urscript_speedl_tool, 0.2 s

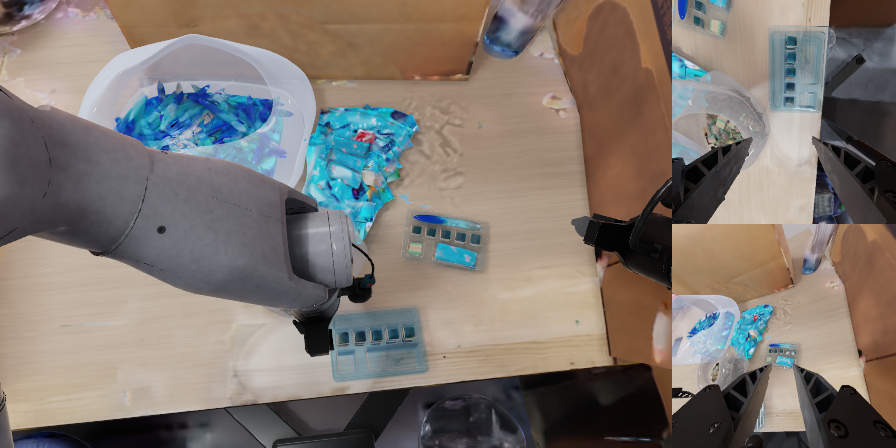R 314 551 248, -23 77 60, 95 31 -4, 24. L -32 697 167, 2 100 0, 11 0 -99, 70. Camera 848, 0 91 41, 100 0 0

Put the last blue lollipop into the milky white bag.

speedl(in_tool([0.000, -0.011, 0.032, -0.05, -0.08, 0.22]), a=5) # right
rq_move(184) # right
speedl(in_tool([-0.049, -0.009, -0.008, 0.00, 0.00, 0.00]), a=5) # left
rq_move(38) # left
